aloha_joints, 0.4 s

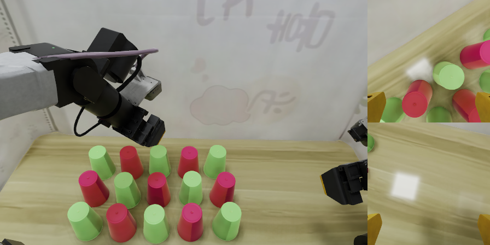R joints 13 27 44 -72 1 1, 134 -281 172, 56 12 -82, 21 -98 0, 91. L joints -32 78 63 -46 2 3, 281 127 167, 40 -29 -87, -59 -81 0, 83. Camera -84 56 544, 70 -6 -71, -6 -100 2
[-0.564, 1.361, 1.104, -0.798, 0.041, 0.057, 0.88, 0.230, 0.468, 0.762, -1.264, 0.016, 0.013, 0.97]

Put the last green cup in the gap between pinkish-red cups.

[-0.430, 1.247, 1.042, -0.800, 0.003, 0.008, 1.00, 0.230, 0.468, 0.762, -1.264, 0.016, 0.013, 0.96]
